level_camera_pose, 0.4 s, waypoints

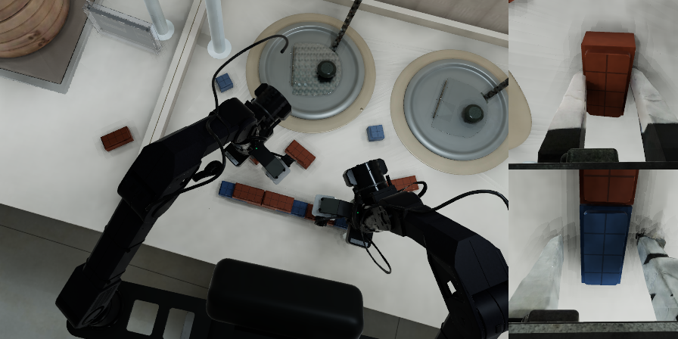R 206 951 102, -13 99 3, 26 0 97, 53. L -6 951 265, 9 99 9, -72 12 -69, 33. Camera 967, 0 97 22, 100 0 0
R552738275487599503526500597053 L498738316509599509428512431033

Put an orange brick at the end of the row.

R560725283487599504518499598054 L488724311507599510439512421018
